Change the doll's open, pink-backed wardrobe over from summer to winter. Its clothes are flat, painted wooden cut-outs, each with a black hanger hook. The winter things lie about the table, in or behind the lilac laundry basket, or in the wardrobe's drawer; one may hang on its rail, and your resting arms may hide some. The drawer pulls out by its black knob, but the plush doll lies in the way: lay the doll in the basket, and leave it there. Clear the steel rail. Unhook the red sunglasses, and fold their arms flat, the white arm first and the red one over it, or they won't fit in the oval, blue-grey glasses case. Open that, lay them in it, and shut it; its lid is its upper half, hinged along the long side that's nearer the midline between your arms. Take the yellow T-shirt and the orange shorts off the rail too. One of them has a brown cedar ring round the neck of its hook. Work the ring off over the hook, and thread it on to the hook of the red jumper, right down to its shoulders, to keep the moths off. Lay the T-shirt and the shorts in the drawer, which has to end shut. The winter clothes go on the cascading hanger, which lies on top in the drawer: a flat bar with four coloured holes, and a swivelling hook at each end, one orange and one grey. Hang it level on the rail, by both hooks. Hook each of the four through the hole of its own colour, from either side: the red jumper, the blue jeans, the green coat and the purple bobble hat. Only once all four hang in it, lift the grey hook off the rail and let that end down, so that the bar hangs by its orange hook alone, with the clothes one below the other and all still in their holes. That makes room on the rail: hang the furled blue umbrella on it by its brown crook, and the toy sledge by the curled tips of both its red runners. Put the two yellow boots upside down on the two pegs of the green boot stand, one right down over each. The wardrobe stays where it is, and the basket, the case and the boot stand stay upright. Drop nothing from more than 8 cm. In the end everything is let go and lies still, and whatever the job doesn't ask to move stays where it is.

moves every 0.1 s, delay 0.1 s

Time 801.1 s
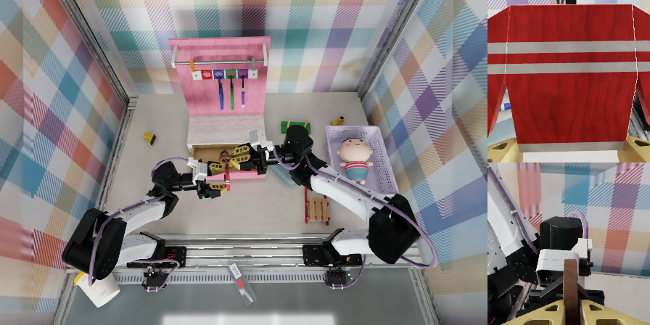C560 R486653340400499491491494599007 L485682339600500508508499400051

hold
R501500498509500501500
R501499498517500502500
R501499497524500503500
R500500497527500503500
R500500496528500503500
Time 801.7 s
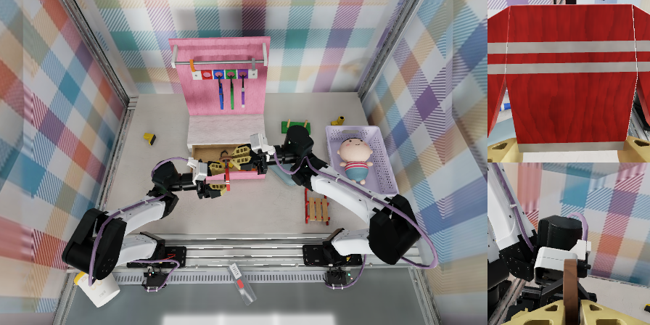C560 R486652340400499490491476597007 L485682339600500508508499400051

R500500496529500504500
R500500496529500504500
R500500497529500504500
R500498497530500504500
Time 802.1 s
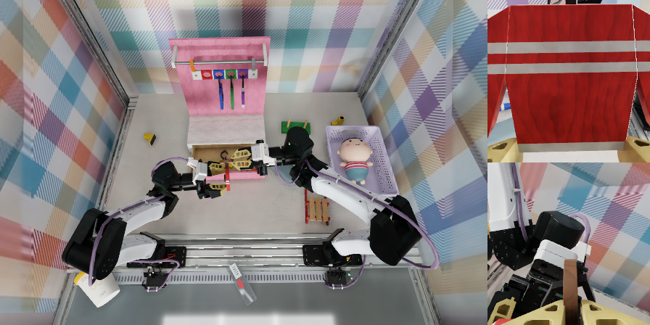C560 R486653338401499489491451587007 L485682339600500508508499400051

R500497497531500504500
R500498497531500504500
R500500497530500504500
R500502498529500503500
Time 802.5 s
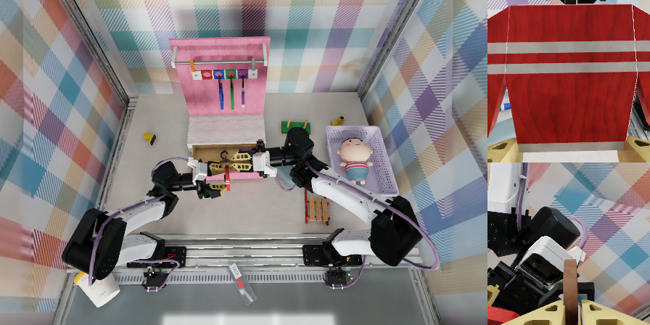C560 R486653338401499489493430571007 L485682339600500508508499400051

R500502498529500503500
R500501498529500503500
R500502498529500503500
R500503498529500503500
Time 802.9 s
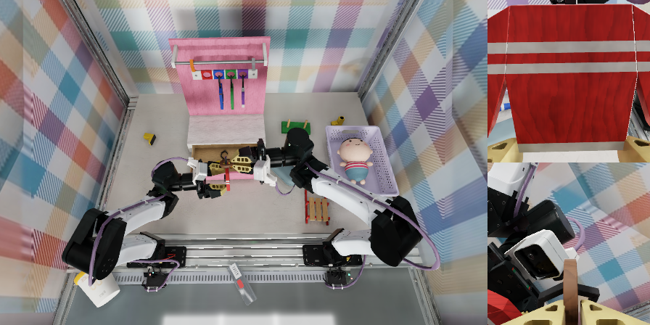C560 R486653337401499488496411545007 L485682339600500508508499400051

R500505498528500503500
R500504499528500503500
R500503499528500503500
R499502500529500503500
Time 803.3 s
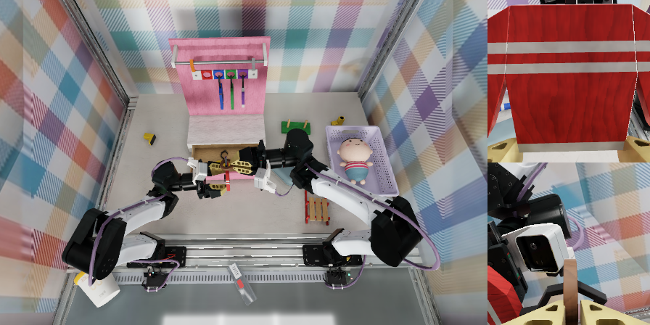C560 R486654337401499488498402519006 L485682339600500508508499400051

R499503500529500503500
R500503500521500502500
R500503500512500501500
R499503500505500500500
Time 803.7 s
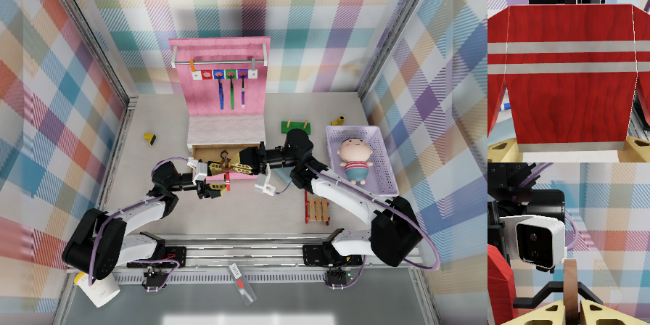C560 R486654337401500488501400497006 L485682339600500508508499400051

R499502499
R499502500
R499502500
R500502500
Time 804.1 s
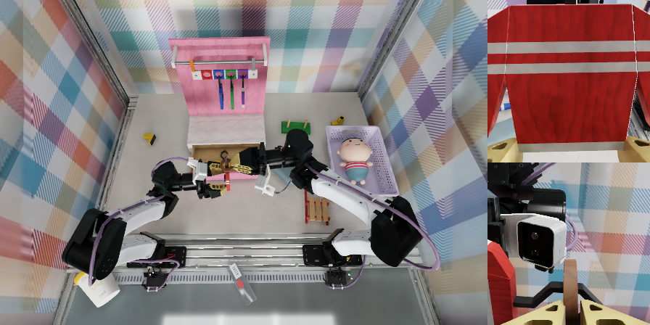C560 R486655337401500488501400493006 L485682339600500508508499400051

R500502500
R500502500
R500502500
R500502500
R500502500
R500502500
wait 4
R499504501502500500500
R499507501506500500500
R499509502508500499500
R499509503509500500500
R499510505504500499500
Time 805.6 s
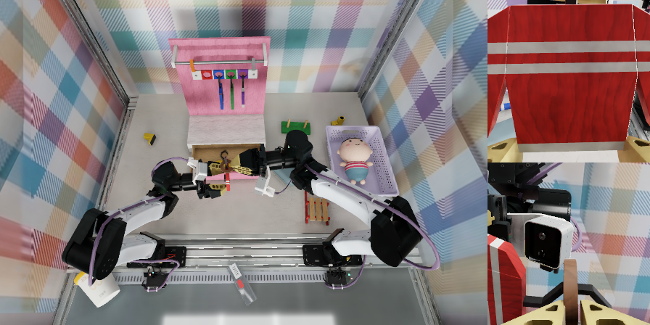C560 R486656336401500488501401488007 L485682339600500508508499400051

R499512506498501498500
R498513507492501497500
R498515508486501496500
R498516509480501495500
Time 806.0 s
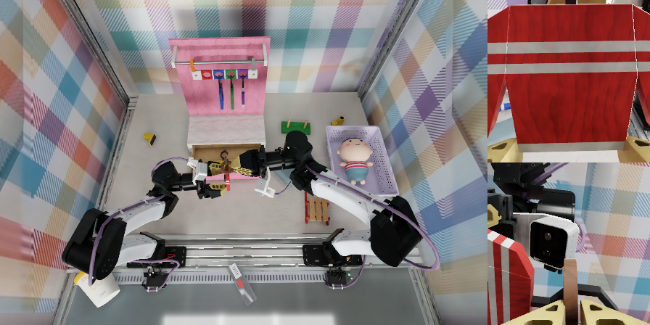C560 R486657336401501488500401489006 L485682339600500508508499400051

R498517509477501494500
R498514507482501496500
R498512506487501497500
R499510506491501497500
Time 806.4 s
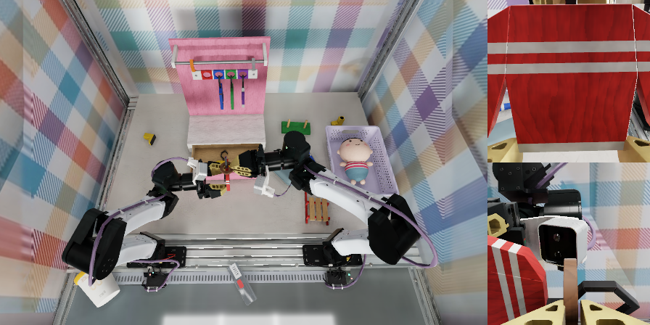C560 R486660337401502488497400504007 L485682339600500508508499400051

R499508506494501498500
R498507506496501498500
R498507506496501498500
R498507506496501498500
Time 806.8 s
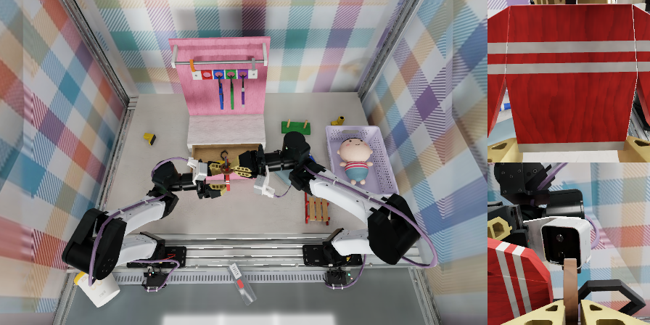C560 R486660337401503488496400508007 L485682339600500508508499400051

R499507507496501498500
R499507507497501498500
R498507506497501498500
R498507506497501498500
R498507506497501498500
R499507507497501498500
R499507506497501498500
R499506506497500499500
R499504505
R499504505
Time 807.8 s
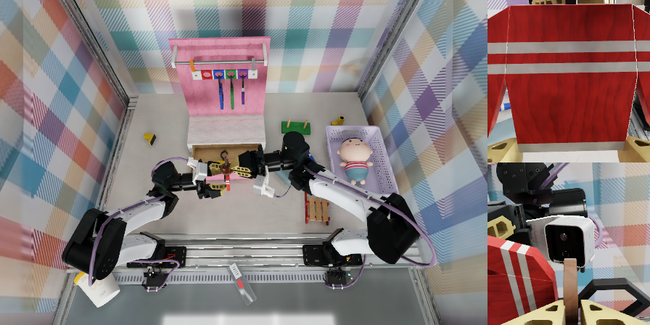C560 R485661337401503488495401509007 L485682339600500508508499400051

R500502505
R500502504
R500502504
R500502505
R500502505
R500502505
R500502505
R500502505
R500501504
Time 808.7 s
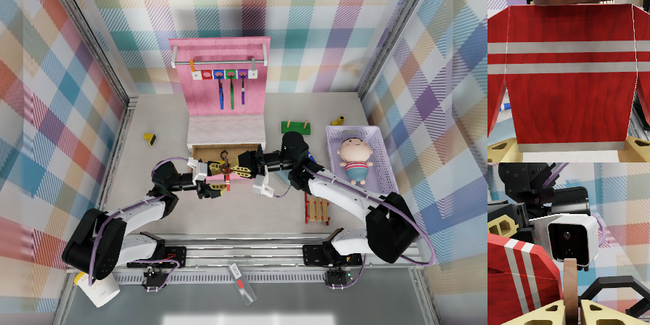C560 R485662338401504488495401510007 L485682339600500508508499400051

R500500503
R500500502
R500500502
R500500502
R500500502500500500514
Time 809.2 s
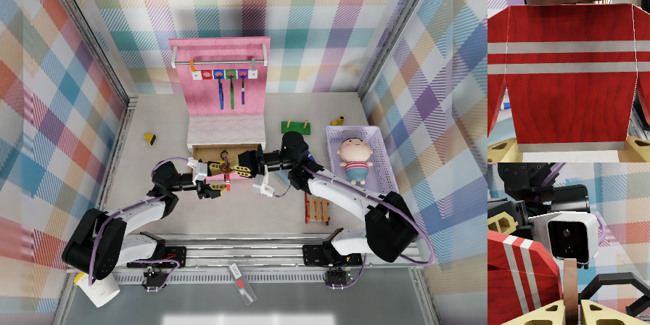C560 R485662338401503488495401511007 L485682339600500508508499400051

R500500502500500500509
R500499501500500500505
R500497499
R500496498
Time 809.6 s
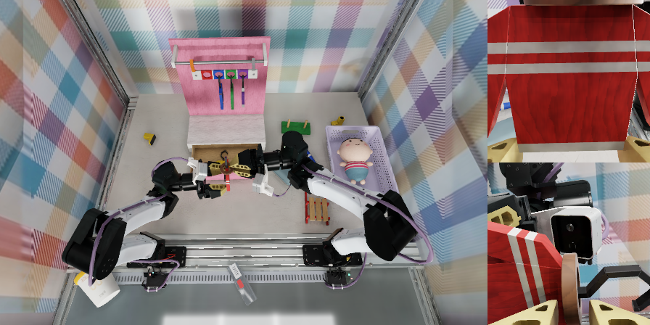C560 R485663339401504489495401511016 L485682339600500508508499400051

R500496498
R500496498
R500496498
R500496498
R500496498
R500496498
R500497498
R500497498
R500497498
R500497498
R500497498
R500497498
R500497499
R500497499
R500497499
R500497499
R500497500
R501497500
R501497500
R500497499
R500497499
R500498499
R500498500
R500498500
R500498500
R500498500
R507498500501502500500
R514497501501504501500
R528498502502508501500
R539503506502512501500
R535509506501511500500
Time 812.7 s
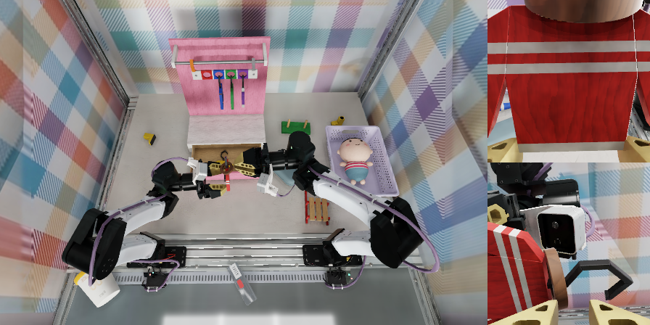C560 R491659339400501493498400508016 L485682339600500508508499400051

R520511504499507499500
R507513502497502498500
R502515502497501498500 L499498515500497500490
R502515502497501498500 L497496530500495500490
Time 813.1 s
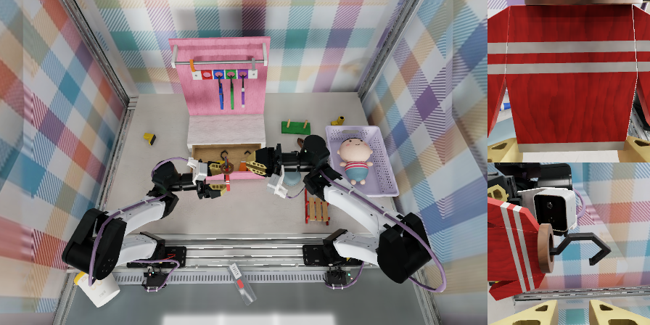C560 R497658340400500500500400505016 L485682339600500508508499400051

R502514502497501498500 L497494538500494500490
R502513502497501498500 L496493546500493500490
R502513502497501498500 L496493545500493500490
R502513502497501498500 L496493548500493500490
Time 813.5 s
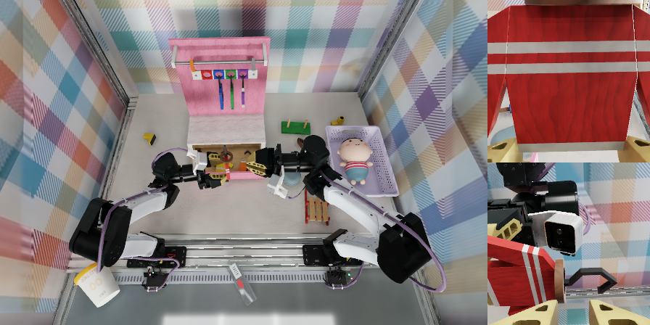C560 R497658340400500500500400505016 L484680351599500515515499401051

R502513502497501498500 L497496536500495500490
R502513502497501498500 L497497537499494500490
R501510502498501498500 L496497540499493500490
R501506502 L495496549499492500490
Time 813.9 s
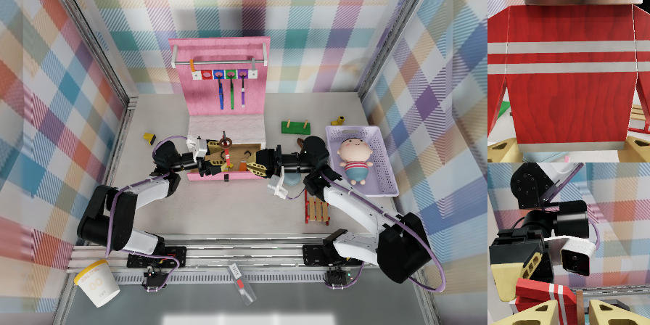C560 R497660340400501501499400507016 L484678360598499519519500402051

R500504502 L495498540498493500490
R500504502 L495500541497492500490
R500503501 L495501543496492501490
R500503501 L494500553495490501490
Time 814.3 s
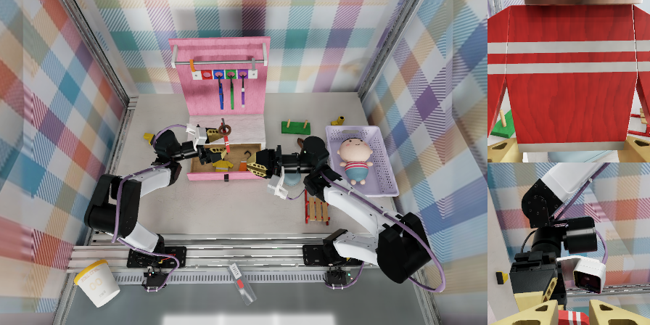C560 R498660340400501501499400508016 L483675371597498523523503403051

R500503501 L494504543494491501490
R500503501 L493507542494491501490
R500503501 L493509544493491501490
R500503501 L492508549494490501490
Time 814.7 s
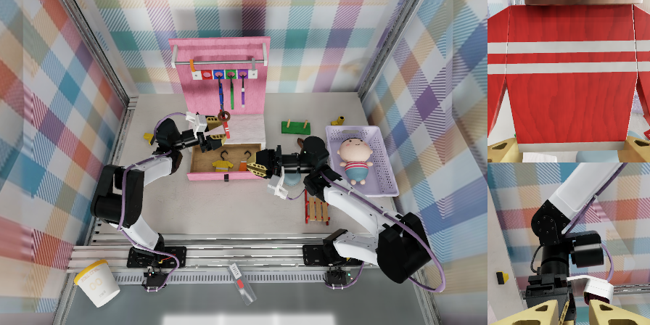C560 R498661340400502501499400508016 L482672384596497530530504405051

R500503501 L491508544494490501490
R500502501 L490510536494492501490
R499502501 L489512531494493501490
R499502501 L489513529495494501490
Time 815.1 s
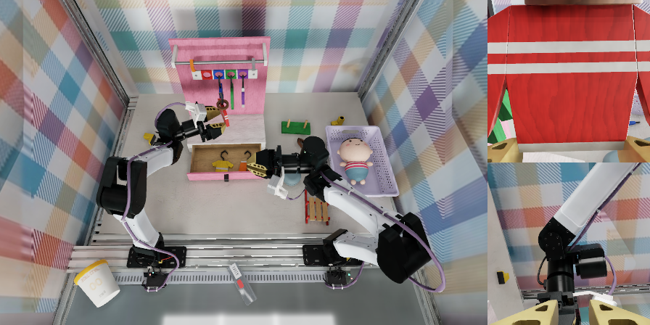C560 R498661340400502501498400508016 L480671393594497535535504406051

L490513526495494501490
L491513523495495501490
L492512521495495500490
L492512521495495500490
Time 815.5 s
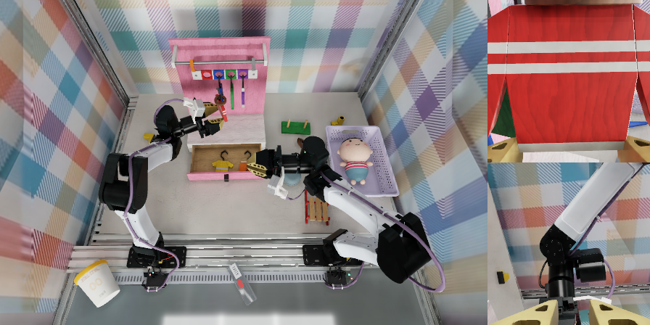C560 R498661340400502501498400508016 L478671397593497537537503407051

L492512521495495500490
L492510521496495500490
L493509518496495500490
L494510516496496500490
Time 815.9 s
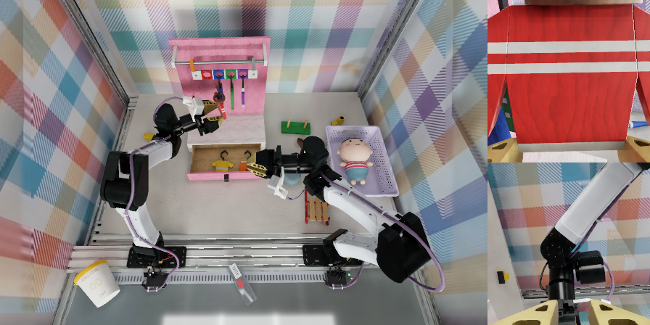C560 R498661340400502501498400508016 L477671400592497539539504408051

L495511513495496500490
L495511513495497501490
L495511513495497501490
L495511512495497500490
L496511512495497500490
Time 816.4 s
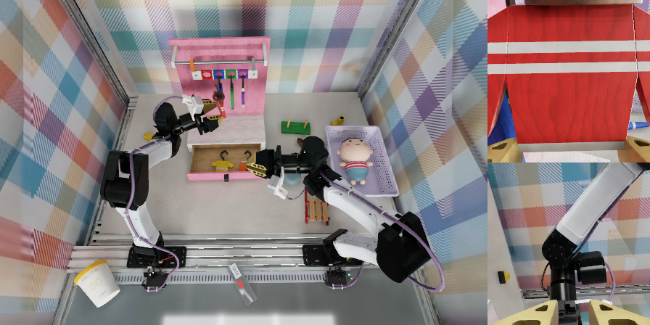C560 R497661340400502501498400508016 L477671401592497539539504408051

L496512511495497500490
L496512511495497500490
L496512511495497500490
L496512511495497500490
L496512511495497500490
L496510510496497500490
L497506507497498500490
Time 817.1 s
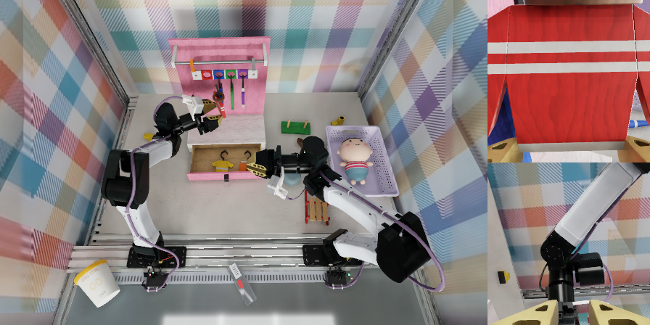C560 R497661340400502501498400508016 L476673402591498540540502409051

L498501504
L500500502
hold
hold
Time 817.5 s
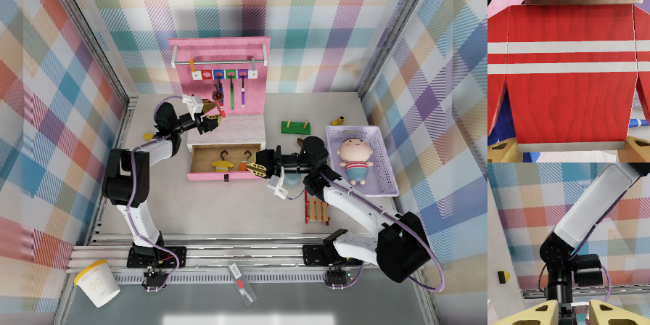C560 R497661340400502501498400508016 L476674403591499542542501409051

hold
hold
hold
hold
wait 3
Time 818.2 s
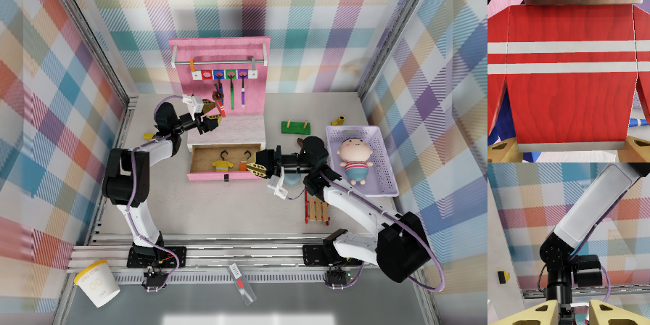C560 R497661340400502501498400508016 L476674404591499542542500409051

hold
L496499507501499500490
L494499512501498500490
L492500515
L494501509
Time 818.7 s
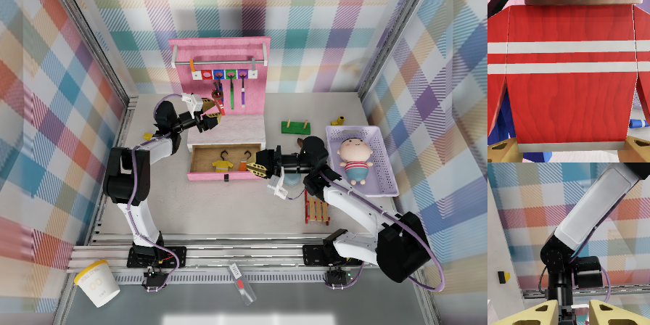C560 R497661340400502501498400508016 L474674407590498543543501410051

L495501507501498500490
L496500506
L496500507
L495499508501498500490
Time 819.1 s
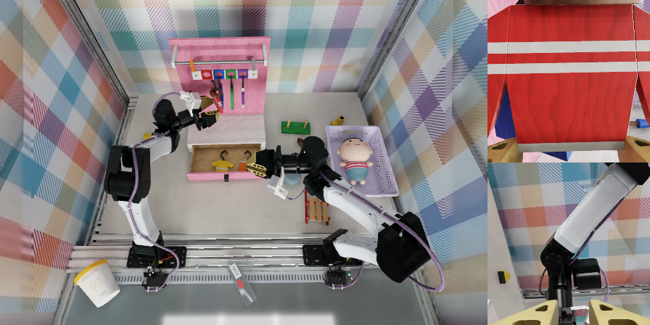C560 R497661340400502501498400508016 L473674409590499544544501410051

L495499508
L495499508501499499490
L496500506
L497501503
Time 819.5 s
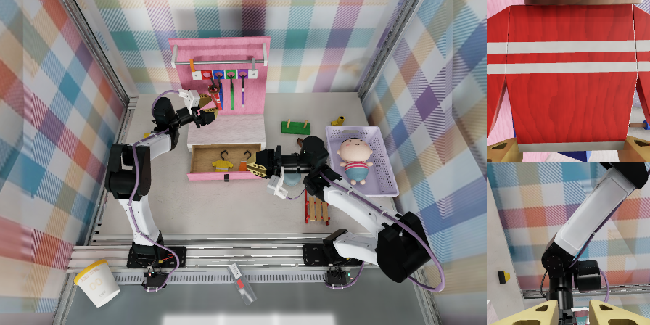C560 R497661340400502501498400508016 L472675412589498546546500411051

hold
L501496498
L501496498
L501496498503500500490
L500496498503500500490
L500496498503500500490
L500496498503500500490
L500496498503500500490
L501496498
L500496498
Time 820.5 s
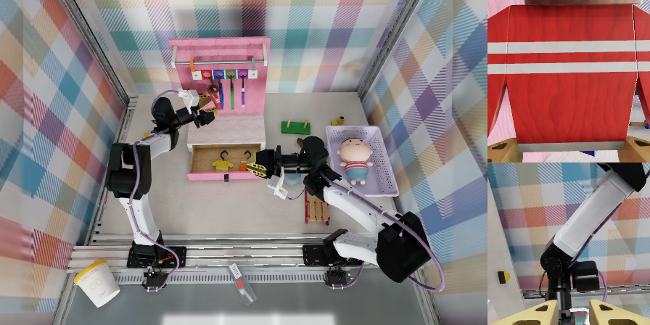C560 R497661340400502501498400508016 L471675412589498546546500411051

L501497498
L500498499
L500498499
L501498498
L501498498
L500498498
L500498499
L501498499
L501498499
L500498498
L501498498
L500498499
L501498499
L501498499
L501498498
L500498498
L500498499
L501498499
L501498498
L501498498
L500498499
L501498499
L501498498
L497497506502499500490
L493497513502498499490
L492498516502497499490
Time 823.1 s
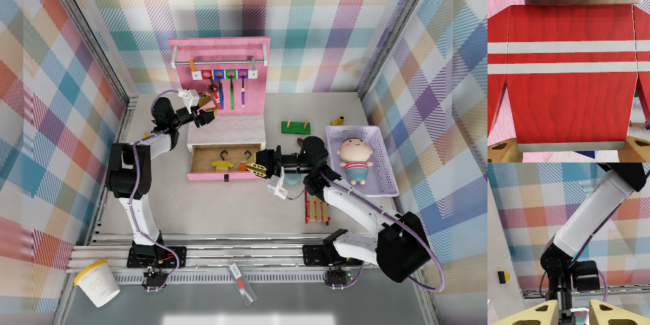C560 R497661340400502501498400508016 L471674413589498546546501411051

L491501516501497500490
L493503512
L494502511
L495503511501499500490
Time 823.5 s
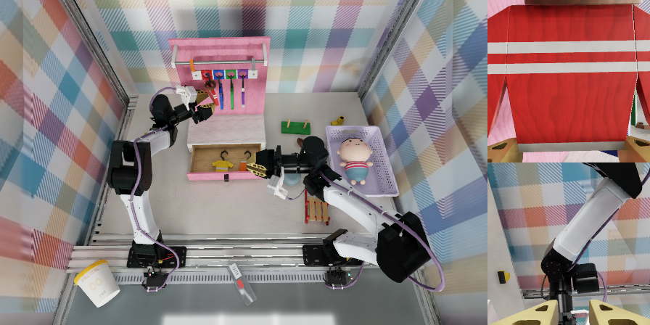C560 R497661340400502501498400508016 L469674417587497549549502413051

L495505511
L496504507
L498505503500499500490
L499505499499500500490
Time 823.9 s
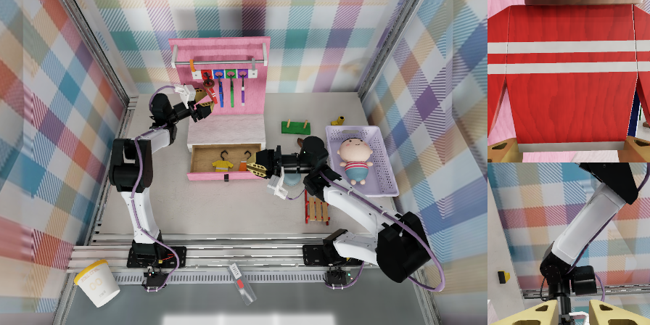C560 R497661340400502501498400508016 L467676420587497550550502413051

L500505498
L501507496
L502509494497500500490
L502509493497501500490
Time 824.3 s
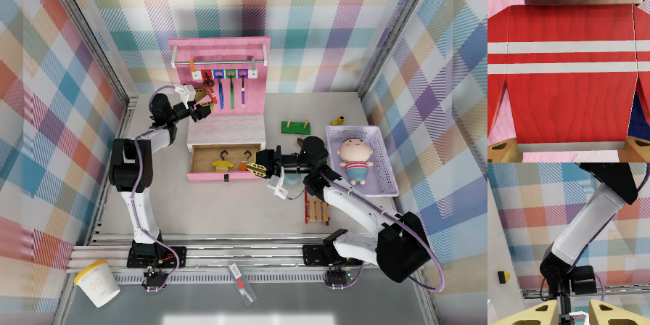C560 R497661340400502501498400508016 L467676420587496550550502413051

L502510493497501500490
L502508494
L502507494
L502507494
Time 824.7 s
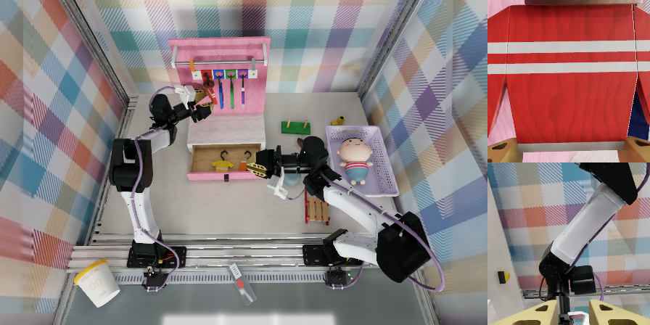C560 R497661340400502501498400508016 L467676420587497550550501413051

L502507494
L502507494
L503507494
L502507494
L502505495
L502503495
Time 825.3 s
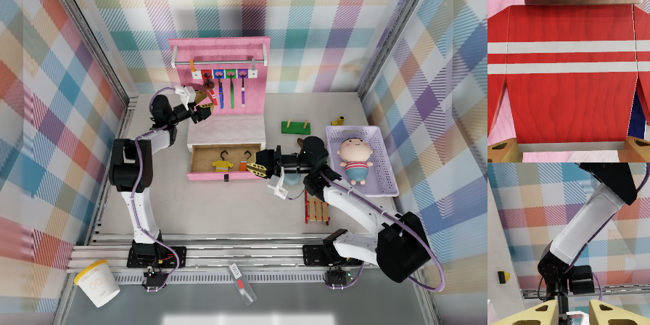C560 R497661340400502501498400508016 L467677420587497550550501413051

L502503495
L502503495
L502502496
L502502496
L502502496
